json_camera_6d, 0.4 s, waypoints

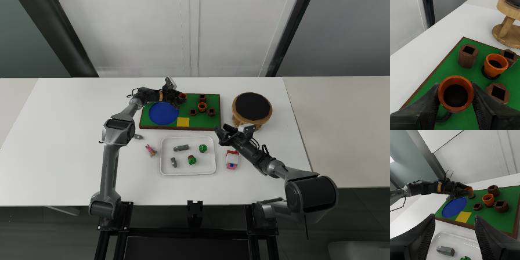R 109 -8 835, -63 -58 51, 70 -16 69, 55. L -65 -171 1071, 78 -6 62, 45 74 -50, 42. Camera 907, 0 -52 -86
{"right": {"position": [0.109, -0.008, 0.835], "rotation": [0.322, -0.796, -0.513, 0.703, -0.161, 0.692], "gripper": 0.055}, "left": {"position": [-0.065, -0.171, 1.071], "rotation": [0.430, -0.675, -0.599, 0.455, 0.736, -0.502], "gripper": 0.042}}

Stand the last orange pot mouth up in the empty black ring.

{"right": {"position": [0.109, -0.008, 0.835], "rotation": [0.322, -0.796, -0.512, 0.703, -0.161, 0.692], "gripper": 0.055}, "left": {"position": [-0.074, -0.178, 1.084], "rotation": [0.437, -0.651, -0.620, 0.467, 0.754, -0.462], "gripper": 0.029}}
